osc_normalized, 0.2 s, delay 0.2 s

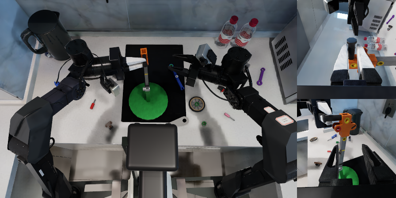R 389 -111 362, 41 91 -11, 91 -41 -3, 35. L 382 -4 385, 7 -100 3, -14 -4 -99, 10. Camera 74 -20 929, 32 0 -95, -4 -100 -1

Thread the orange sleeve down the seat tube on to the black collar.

[0.000, 0.000, 0.000, 0.000, 0.000, 0.000, 0.31, -0.015, 0.019, 0.005, -0.030, -0.070, 0.022, 1.00]
